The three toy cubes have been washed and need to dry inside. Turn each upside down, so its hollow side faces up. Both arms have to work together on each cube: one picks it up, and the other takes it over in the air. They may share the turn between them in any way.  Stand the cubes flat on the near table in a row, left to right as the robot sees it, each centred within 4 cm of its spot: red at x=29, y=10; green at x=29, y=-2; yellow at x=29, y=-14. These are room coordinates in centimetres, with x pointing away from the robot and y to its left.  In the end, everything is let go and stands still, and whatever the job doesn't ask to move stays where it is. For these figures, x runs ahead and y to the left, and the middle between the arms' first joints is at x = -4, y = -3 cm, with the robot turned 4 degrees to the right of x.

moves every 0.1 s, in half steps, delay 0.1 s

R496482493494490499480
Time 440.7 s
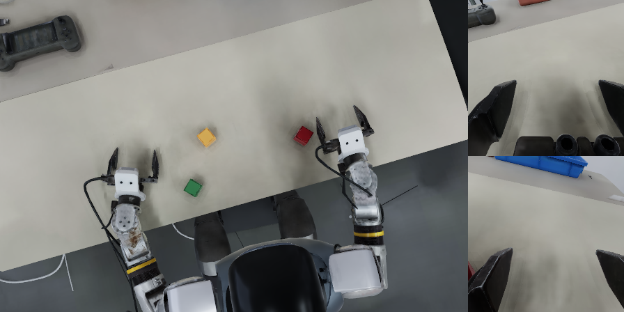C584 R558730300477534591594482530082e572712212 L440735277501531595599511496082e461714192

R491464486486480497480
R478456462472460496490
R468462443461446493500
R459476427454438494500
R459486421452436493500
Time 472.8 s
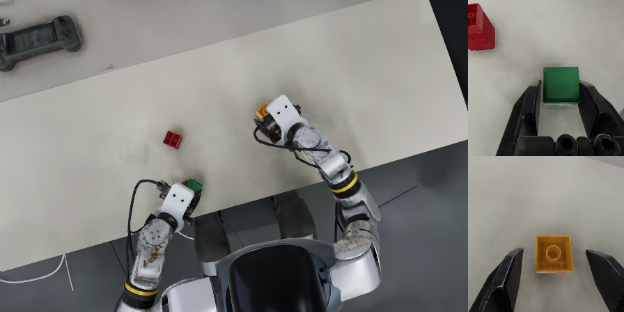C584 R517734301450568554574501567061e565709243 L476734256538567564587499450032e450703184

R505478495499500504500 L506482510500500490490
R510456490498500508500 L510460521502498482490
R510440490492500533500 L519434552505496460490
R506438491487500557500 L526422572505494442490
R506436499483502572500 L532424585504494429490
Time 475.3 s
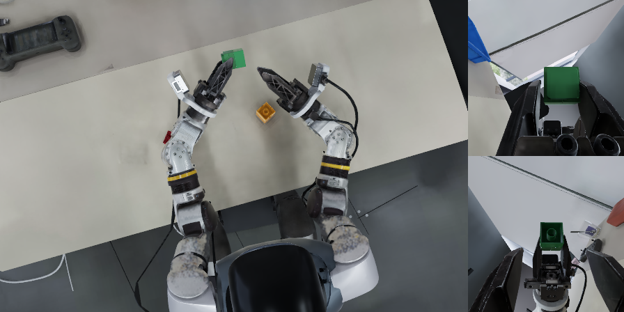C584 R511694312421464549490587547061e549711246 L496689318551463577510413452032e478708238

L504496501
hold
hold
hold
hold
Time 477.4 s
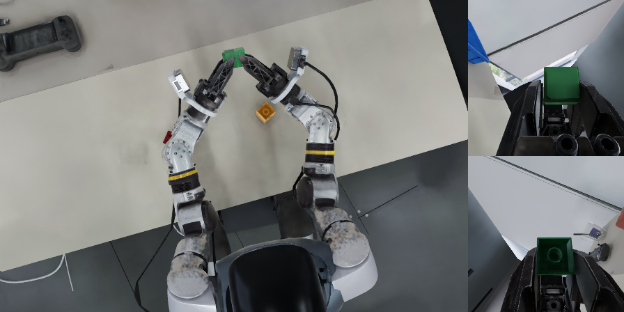C584 R500689319420464549489587547032e543706253 L497689318551463577510413452036e478708238

L500500498500500500526
L498500500500500500507
hold
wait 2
R509510486502500492490 L483510484499496506500
R519522472506498483490 L464518467496492509500
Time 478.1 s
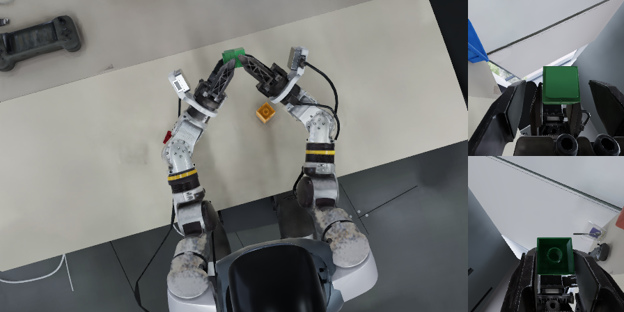C584 R500690318420464549490587548032e545707252 L496689317552464577510413452062e477709236

R511538453515492460490 L434526448492480527500
R497544442526488440490 L415528439489472539500
R478552437531486429490 L398528435489466549500
R469556439532486425490 L396528435486466550500
R464562444530486425490 L391528438486464550500
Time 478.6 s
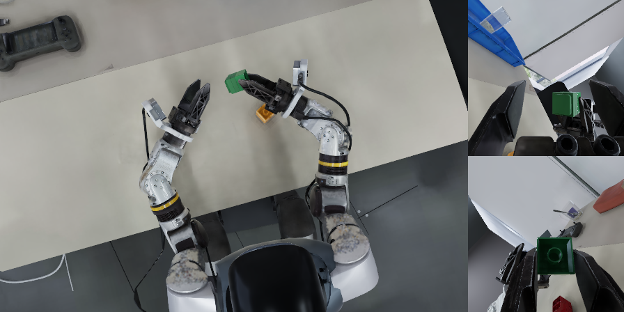C584 R500700307408494538521575562032e551710248 L478698305542486589544417466062e471715224

R465566447530488425490 L389530439484464550500
R468568454530488425490 L384532440484462550500
R469570456530488425490 L380538441484460552500
R474576463530490425490 L378538441484460552500
R475576467532490425490 L374534442484460552500
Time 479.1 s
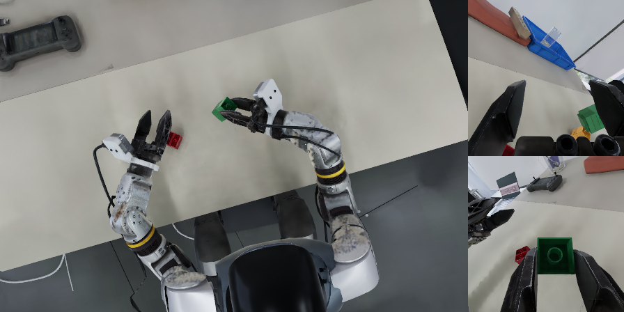C584 R491714296413539531546539580032e554709249 L454706292519510598578438491062e462716211

R483578478532490425490 L390526452488464544500
R490580483531490427490 L407522460489470537500
R497570493520496451490 L440512474495480521500
R502560499510502474490 L464504486497488512500
R503540505504504491490 L479502491499492506500
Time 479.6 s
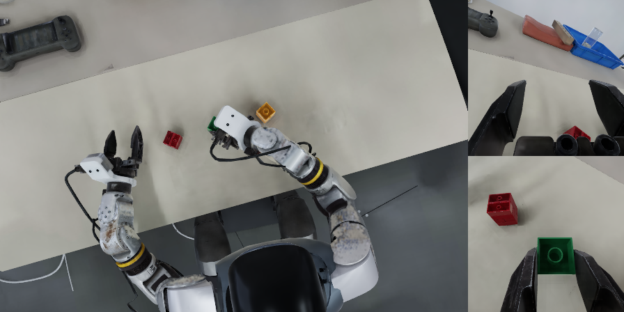C584 R488730291434568533547502588032e551707252 L440710285500517599589455507062e459715203

R503526507 L481504492499494504500
R504514507 L481504492499494504500
R504506507500506502490 L483504492497494503500
R504500509500506502490 L485506492498494501500
R506500510500506502490 L491504494
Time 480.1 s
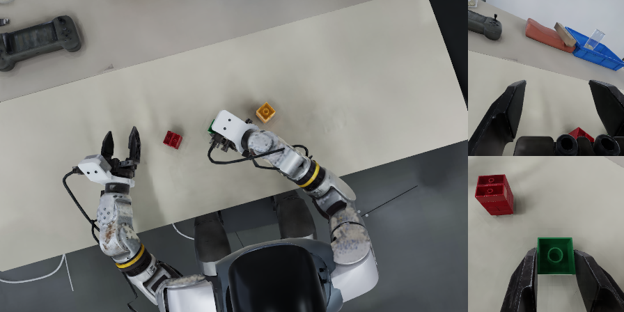C584 R487733290435568534547501588032e551708250 L438710285498517598590456509062e459715203

R504498509 L495502497
R504498509
R504498507
R503500505
hold
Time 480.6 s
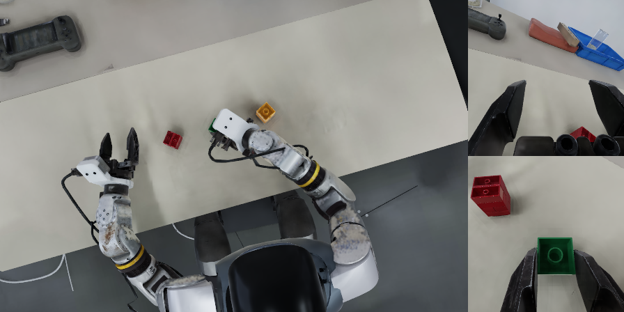C584 R488733291435568535549501587032e551708250 L437710284497518598590457510062e459715202

hold
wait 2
R500500500500500500531
R500500500500500500531
R500500500500500500525
R500500500500500500506
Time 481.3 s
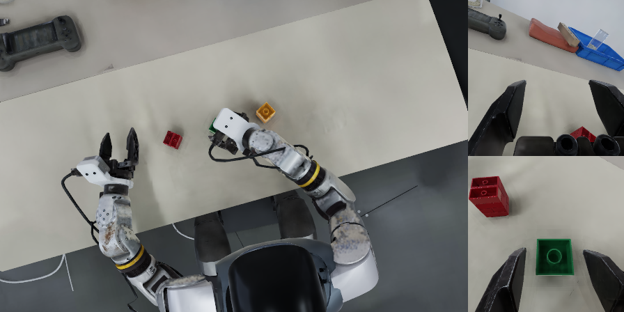C584 R488733291435568535549501587061e551708250 L437710284497518598590457510062e459715202

hold
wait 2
R510478494501500502500
R517456490503500505500
R529422480512498521500
R538402476517498533500
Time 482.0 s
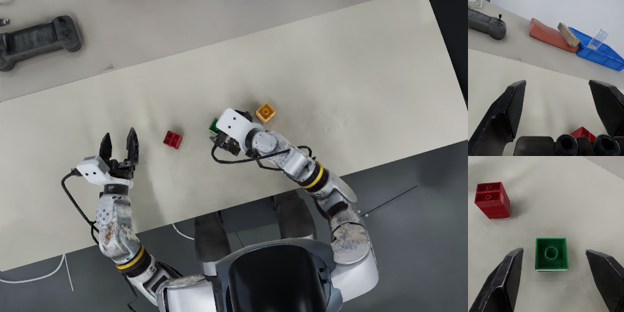C584 R491727290433564538550501587061e554709249 L437710284497518598590457510062e459715202

R536404476519498535500
R526414477518496531500
R514450485512498517500
R504474493506498508500
R499492496
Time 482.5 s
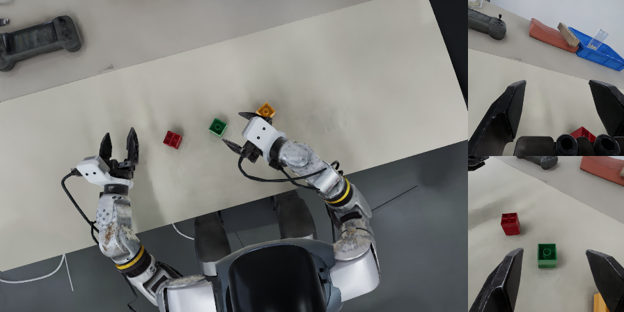C584 R497713287423547544550500586061e561710244 L437710284497518598590457510062e459715202

R499498496
R499498496
R499500496
hold
hold
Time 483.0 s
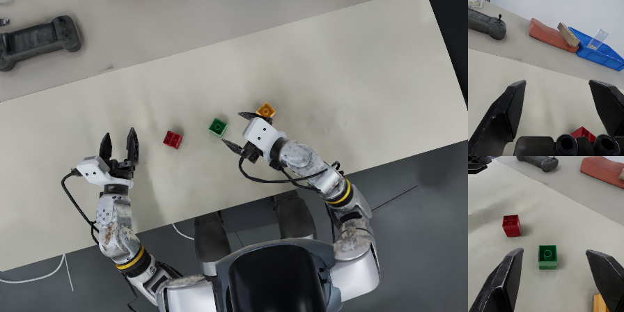C584 R497713287423546544550501587061e561710244 L437710284497518598590457510062e459715202

hold
hold
hold
hold
hold
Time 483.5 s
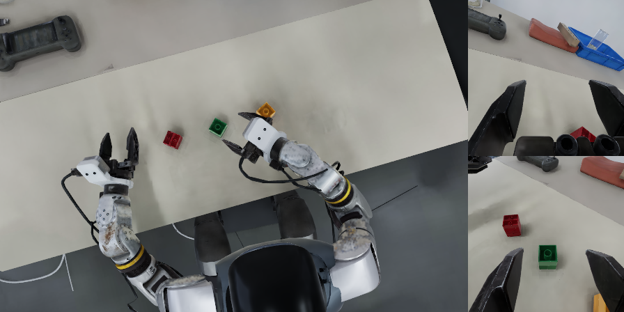C584 R497713287423547544550501587061e561710244 L437710284497518598590457510062e459715202

hold
hold
hold
hold
hold
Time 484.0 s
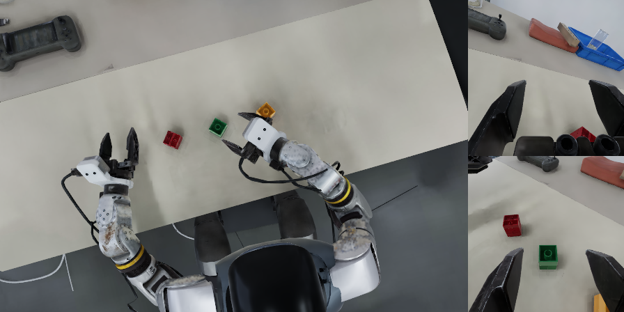C584 R497713287423547544550501587061e561710244 L437710284497518598590457510062e459715202

done
